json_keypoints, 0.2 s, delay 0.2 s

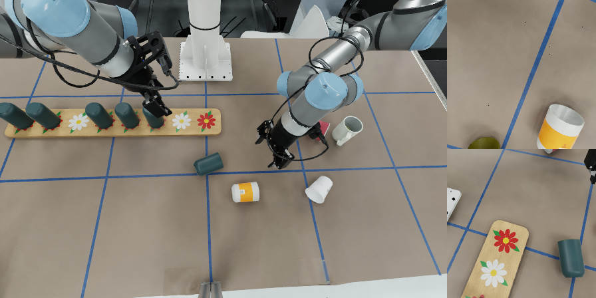R 485 -117 328, -14 33 -93, 96 29 -4, 88. L 596 183 176, 9 -26 -96, 94 33 0, 88. Camera 856 3 810, -41 7 -91, 6 100 5
{"right": {"points": [501.6, -156.3, 440.2, 433.8, -132.4, 330.1, 536.6, -101.0, 326.1]}, "left": {"points": [585.1, 214.3, 291.6, 646.9, 201.1, 176.3, 545.4, 165.3, 176.2]}}

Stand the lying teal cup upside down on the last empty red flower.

{"right": {"points": [501.5, -156.3, 440.2, 433.8, -132.3, 330.1, 536.5, -101.0, 326.2]}, "left": {"points": [588.7, 219.9, 299.7, 649.5, 208.6, 183.8, 548.3, 173.0, 183.8]}}
